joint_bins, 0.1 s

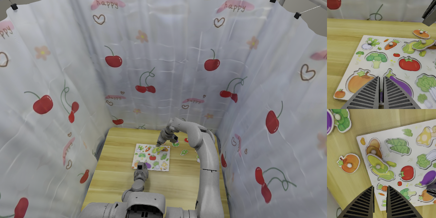R joints 63 -3 -152 -74 -78 15 -31, 571 26 101, 8 36 -93, -98 20 0, 26. L joints 86 -2 20 -137 -5 51 29, 425 129 22, 75 8 -65, 10 -99 0, 7. Camera -91 -65 1277, 67 4 -74, 7 -100 0

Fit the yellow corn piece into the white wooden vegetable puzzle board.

127 132 130 129 138 139 139 60 128 128 128 128 128 128 128 0
